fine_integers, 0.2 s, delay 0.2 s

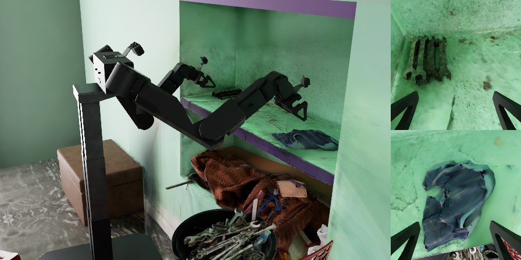R 610 -405 122, 57 -1 -82, -4 -100 -2, 94. L 533 252 98, 86 -2 -51, -2 -100 1, 99. Camera -327 -1708 626, 35 87 -34, 93 -37 0
60964,-40545,12239,-29872,761,-9407,9425,53329,25163,9765,27142,-214,15484,9918

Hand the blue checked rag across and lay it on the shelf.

61000,-41879,11984,-30346,932,-9036,9402,53818,25262,9498,27311,-344,15323,9918
